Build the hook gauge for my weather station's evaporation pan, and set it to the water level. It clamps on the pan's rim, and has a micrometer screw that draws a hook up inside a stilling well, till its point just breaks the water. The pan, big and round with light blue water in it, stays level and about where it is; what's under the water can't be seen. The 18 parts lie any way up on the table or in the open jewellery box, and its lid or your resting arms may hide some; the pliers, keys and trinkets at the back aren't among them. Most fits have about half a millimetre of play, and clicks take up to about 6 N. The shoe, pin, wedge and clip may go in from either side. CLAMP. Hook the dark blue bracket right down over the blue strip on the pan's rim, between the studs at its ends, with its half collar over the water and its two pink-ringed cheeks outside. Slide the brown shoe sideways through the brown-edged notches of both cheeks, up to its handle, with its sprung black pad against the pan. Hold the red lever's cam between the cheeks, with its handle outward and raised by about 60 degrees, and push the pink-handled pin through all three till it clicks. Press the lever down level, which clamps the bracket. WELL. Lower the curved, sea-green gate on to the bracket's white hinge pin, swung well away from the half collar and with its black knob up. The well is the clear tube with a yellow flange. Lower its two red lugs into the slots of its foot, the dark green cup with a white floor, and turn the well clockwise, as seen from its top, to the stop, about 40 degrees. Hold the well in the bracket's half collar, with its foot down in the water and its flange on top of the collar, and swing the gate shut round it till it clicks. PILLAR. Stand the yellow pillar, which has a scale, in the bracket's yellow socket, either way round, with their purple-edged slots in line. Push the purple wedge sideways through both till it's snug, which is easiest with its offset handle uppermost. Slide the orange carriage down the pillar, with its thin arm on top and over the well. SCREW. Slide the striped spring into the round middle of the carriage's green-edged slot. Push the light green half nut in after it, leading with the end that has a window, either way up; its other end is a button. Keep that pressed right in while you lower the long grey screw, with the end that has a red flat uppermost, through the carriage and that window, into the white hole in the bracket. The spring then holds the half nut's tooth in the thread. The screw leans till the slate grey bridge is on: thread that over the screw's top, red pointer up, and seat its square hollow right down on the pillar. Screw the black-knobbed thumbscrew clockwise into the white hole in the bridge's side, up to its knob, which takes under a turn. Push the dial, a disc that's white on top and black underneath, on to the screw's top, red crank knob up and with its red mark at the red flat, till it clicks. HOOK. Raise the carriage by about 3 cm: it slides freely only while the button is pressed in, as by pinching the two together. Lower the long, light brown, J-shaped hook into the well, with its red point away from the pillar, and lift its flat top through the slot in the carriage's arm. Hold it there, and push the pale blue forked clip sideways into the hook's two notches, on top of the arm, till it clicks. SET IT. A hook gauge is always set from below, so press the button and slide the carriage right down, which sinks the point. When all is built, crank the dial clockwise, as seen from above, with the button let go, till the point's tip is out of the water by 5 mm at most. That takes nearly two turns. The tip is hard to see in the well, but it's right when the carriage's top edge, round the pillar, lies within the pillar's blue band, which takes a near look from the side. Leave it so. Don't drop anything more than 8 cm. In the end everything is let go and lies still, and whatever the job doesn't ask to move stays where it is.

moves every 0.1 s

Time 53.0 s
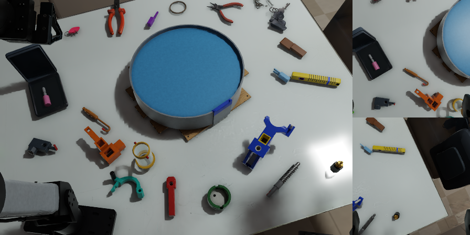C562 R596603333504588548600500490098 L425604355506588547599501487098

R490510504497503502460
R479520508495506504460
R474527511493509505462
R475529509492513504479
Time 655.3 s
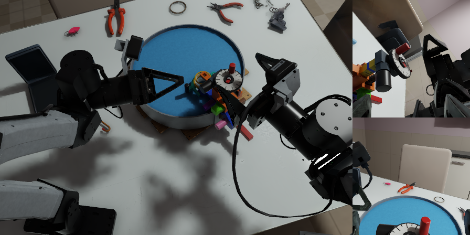C562 R520622341436491576577490563097 L493630343598505520515416447066

R507564497485506499500
R507565499483505496500
R506559499484505495500
R506545499488504496500
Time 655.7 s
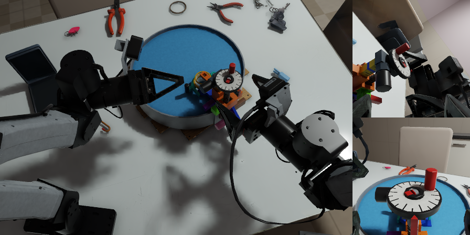C562 R520638340437502578578495563097 L493630343598505520515416447066

R506540498489503495500
R506536498490503495500
R506536497490503495500
R507534497491503495500
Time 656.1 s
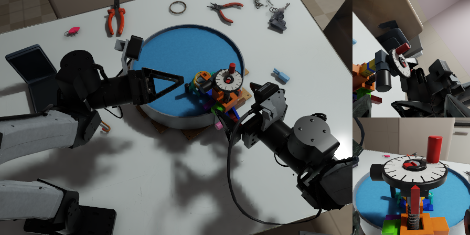C562 R520645341438509578578497563097 L493630343598505520515416447066

R507530497492503495500
R506527497492503495500
R506526497493503496500
R506527497493503496500
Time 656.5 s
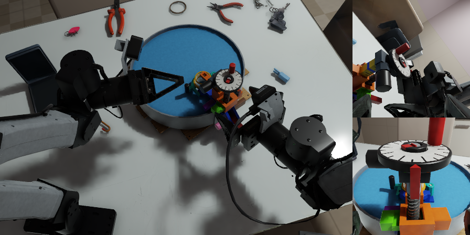C562 R520649341438513578578497563097 L493630343598505520515416447066

R506527496493503496500
R507523496493503496500
R507519496494503497500
R507518496495503497500
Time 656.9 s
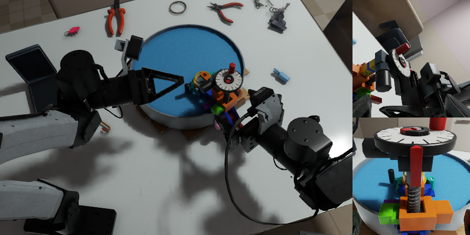C562 R520651341438515577578497563097 L493630343598505520515416447066

R507517496495503497500
R507517496495503497500
R507517496495503497500
R507516496495503497500
R505514497496502498500
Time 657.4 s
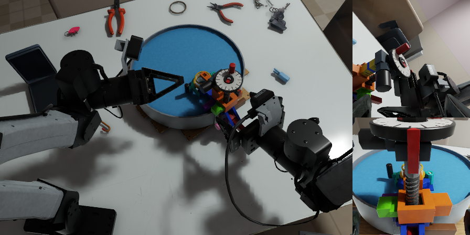C562 R521653340440518578579497562097 L493630343598505520515416447066

R503509498497501499500
R502505499
hold
hold
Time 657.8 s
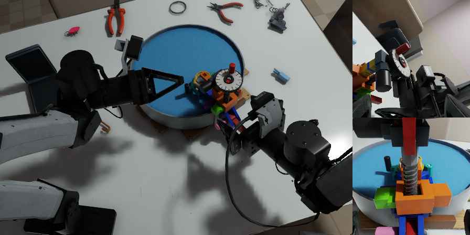C562 R521655340441520578579498561097 L493630343598505520515416447066

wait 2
R496501506
R493502511
R490501514
R491494513
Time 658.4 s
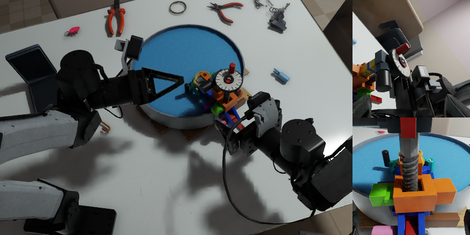C562 R521658341441523577579498561097 L493630343598505520515416447066

R492492513503500502500
R492494512
R491494513
R491494513
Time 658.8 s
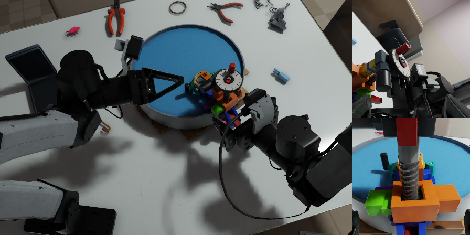C562 R519658343441522577579498561097 L493630343598505520515416447066

R491493513
R492494513
R494494510
R496495508
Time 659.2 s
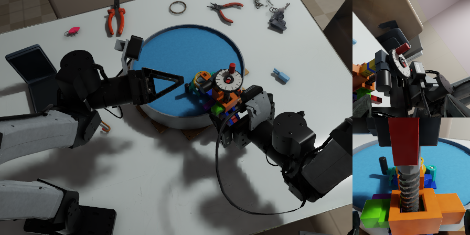C562 R517658345441521578579498561097 L493630343598505520515416447066

R496495506
R496495506
R496494506
R496494506
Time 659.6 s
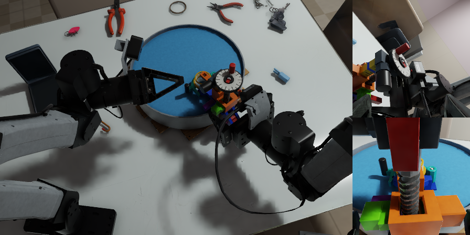C562 R517657346441521578579498561097 L493630343598505520515416447066

R498495505
R499498503
hold
hold
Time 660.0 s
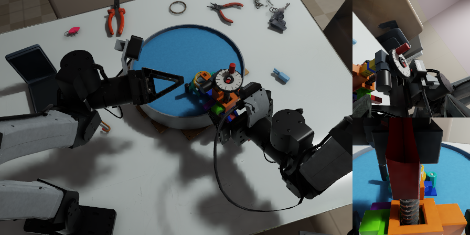C562 R516656347441519578579498561097 L493630343598505520515416447066

hold
R500501500499500499495
R499501499499500499495
R500498500500500500492
R500496500501500501492
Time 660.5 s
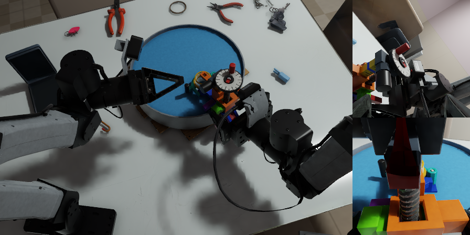C562 R516658347441522578579498561088 L493630343598505520515416447066

R500496500501500501492
R499496500501500501492
R499496500501500501492
R499496500501500501492
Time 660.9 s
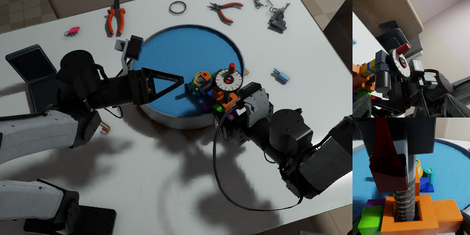C562 R517658347442522579581498559078 L493630343598505520515416447066

R499496499501499501492
R498497499501499501492
R498497499501499501495
R498497499501499501495
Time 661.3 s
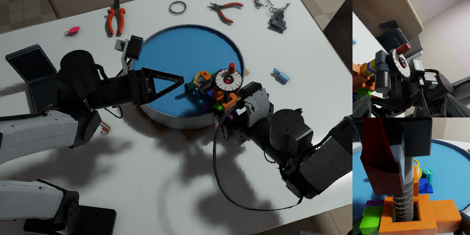C562 R517657347443521579581498559077 L493630343598505520515416447066

R498498499500499501506
R498499498
R498499498
R498499499
R498499499
R498499499
R499499499
R499499499
R499499499
R499499499
R499499499
R499499499
R499499499
hold
R499496499502499501500
R499494499504499502500
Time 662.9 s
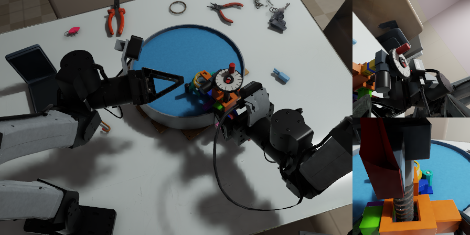C562 R517657347443520579581498559077 L493630343598505520515416447066

R499491499503499502500
R499490499
R499488499
R499484499
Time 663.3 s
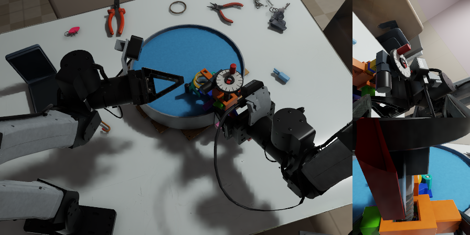C562 R517655347442520579581498559077 L493630343598505520515416447066

R498482499
R499480499503499502500
R499480500503499502500
R498480500503499502500
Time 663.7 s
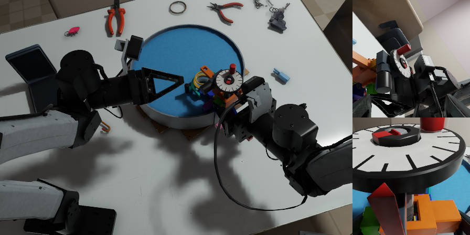C562 R517652347442520579581498559077 L493630343598505520515416447066

R498483500503499502500
R498487500503499502500
R498491501
R498493501
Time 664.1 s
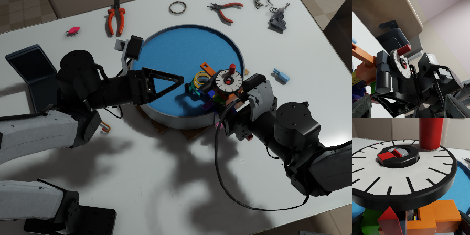C562 R517649347442519579580498559077 L493630343598505520515416447066

R498494501
R498494501
R498494501
R499494501
R499494501
R498495501
R499495501
R499495501
R499496501
R499496501
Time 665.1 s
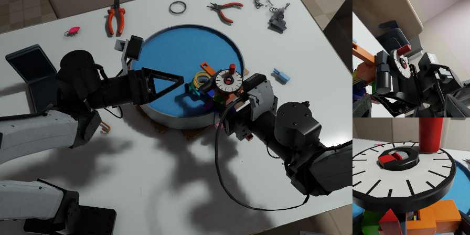C562 R517649347442518579580498560077 L493630343598505520515416447066

R499496501
R499498500
R499498501
R499498501
R499498501
R499498500
R499498500
hold
R499498500
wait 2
R499499500500500500521
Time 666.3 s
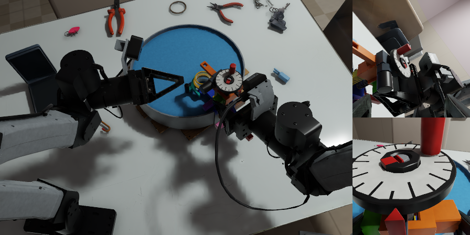C562 R517647347440517579580498561081 L493630343598505520515416447066

R499499500500500500521
R503506501499502498511
R511528501493505494500
R513531502492506493500
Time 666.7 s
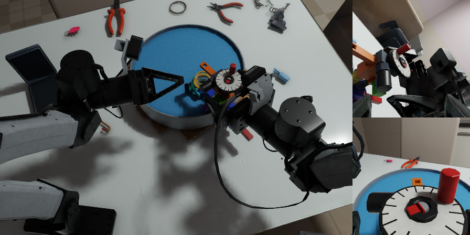C562 R514641347436509576577499564096 L493630343598505520515416447066

R512530501493506494500
R511524501495505495500
R509517501496504496500
R508516500496504497500
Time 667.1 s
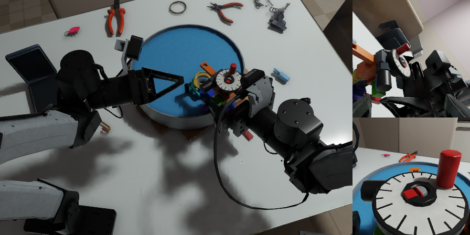C562 R514643347438512577578498563096 L493630343598505520515416447066

R506515499496503497500
R506515499496503497500
R500498501
R496485503504499504500
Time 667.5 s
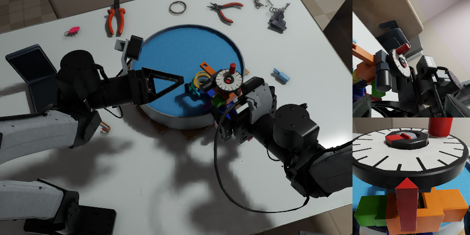C562 R517651346442521579580497560096 L493630343598505520515416447066

R495485502504498504500
R495487502503498503500
R496489502502498502500
R496490502502498502500
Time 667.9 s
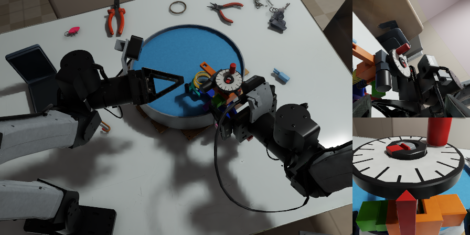C562 R517650346442519579580498560096 L493630343598505520515416447066

R497490502502499502500
R498492501
R499494501
R499497500
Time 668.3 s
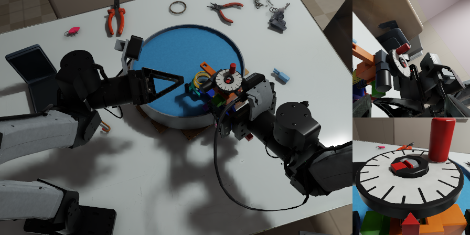C562 R516647347441517579580498560096 L493630343598505520515416447066

hold
hold
hold
R509499490 L492502508496496501500
R516497483 L486503516493492502500
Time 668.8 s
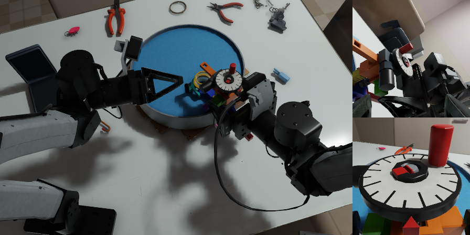C562 R517646346440516579580498561096 L492632344597507521517415451066

R521499477500501500500 L483501519493491503500
R517507483 L488493514498494501500
R518512490497502495500 L491489514500494500500
R519514496496502493500 L493492514500495501500
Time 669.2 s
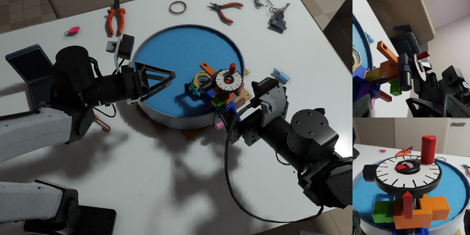C562 R521644342441516579580498560096 L488634349595513527523411460066

R520510497498501493500 L493494514499495501500
R517509496499500493500 L494493513500495501500
R514512495499500493500 L495494512501496501500
R513512494499499493500 L495494511501496501500
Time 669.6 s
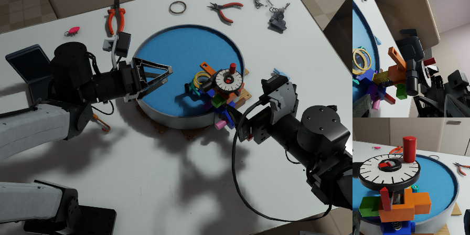C562 R526643342443518580581495559096 L486635352594516531527410465066

R513514495499500492500 L495494511501496501500
R513513495499500493500 L495495511500496501500
R511513495499500493500 L496495510501497501500
R508514495498499494500 L498494508502498501500
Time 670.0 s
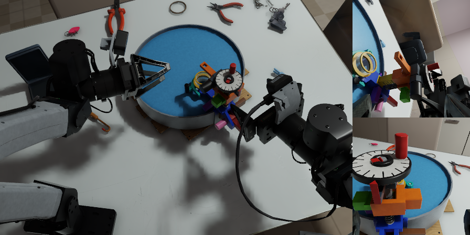C562 R528643342444519581581492558096 L484636353593518533529410468066

R506513495498499495500 L499494506
R505513495498500496500 L499494505
R504512495498500497500 L499494504
R505513496498500497500 L499494504
